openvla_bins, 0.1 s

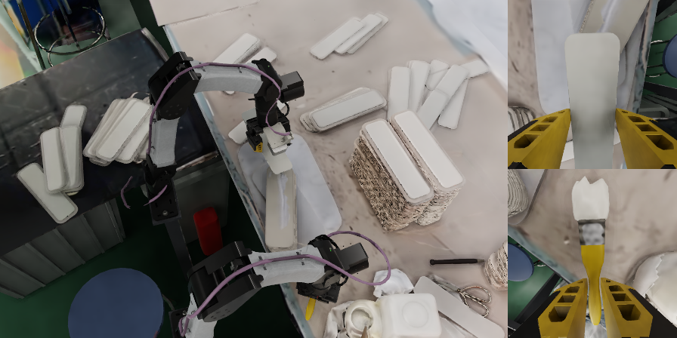R 150 303 1194, 2 47 88, 95 27 -17, 17. L 45 -70 1372, 9 69 71, -91 35 -22, 58. Camera 1225, 0 -52 -85

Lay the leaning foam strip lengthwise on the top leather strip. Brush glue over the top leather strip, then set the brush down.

128 130 132 128 128 127 37 130 137 122 128 133 136 150
